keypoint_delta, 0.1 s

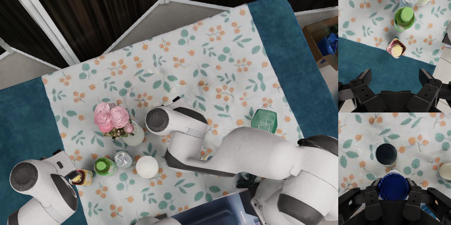R 33 1439 230, 17 98 14, 60 1 -80, 44. L -333 1295 26, 0 100 0, 59 0 -80, 85. Camera 1591, 1 98 18, 100 -1 0

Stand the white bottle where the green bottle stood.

R497503504524501466477500530 L500500500503501497497500504
